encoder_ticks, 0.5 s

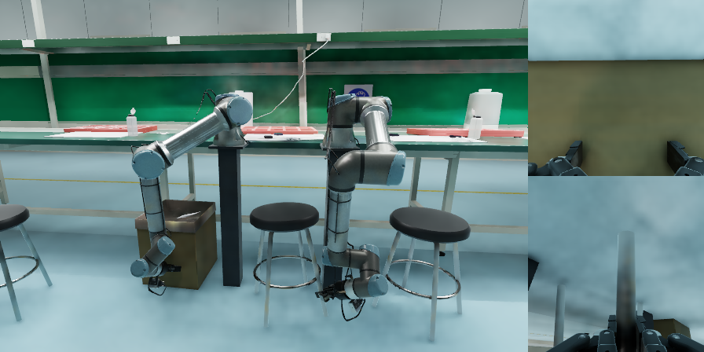R joints -96 25 76 -149 -134 -221, -246 -182 134, 56 64 -54, -77 63 -5, 21. L joints 208 28 65 -140 -138 142, -85 562 120, 87 -5 -49, 6 100 1, 88. Camera -1438 -62 949, 97 10 -24, 11 -99 0
953,2335,2913,351,524,-465,21,4414,2367,2784,455,475,3659,88

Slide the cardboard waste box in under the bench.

970,2352,2942,295,506,-487,0,4373,2386,2801,399,436,3618,88
